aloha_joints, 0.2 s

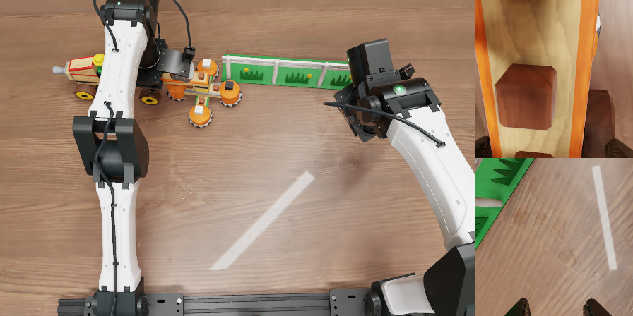R joints 12 91 78 -56 8 70, 370 -203 177, 41 -9 -91, -80 -52 -31, 27. L joints -5 150 148 -84 -2 92, 514 221 78, 8 1 -100, -99 11 -8, 58. Camera 20 38 903, 33 -1 -94, -2 -100 0
[-0.081, 2.614, 2.588, -1.474, -0.038, 1.601, 0.62, 0.202, 1.594, 1.366, -0.980, 0.134, 1.225, 0.29]

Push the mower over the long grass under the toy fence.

[-0.081, 2.561, 2.531, -1.469, -0.030, 1.601, 0.62, 0.321, 1.644, 1.419, -0.945, 0.237, 1.188, 0.27]
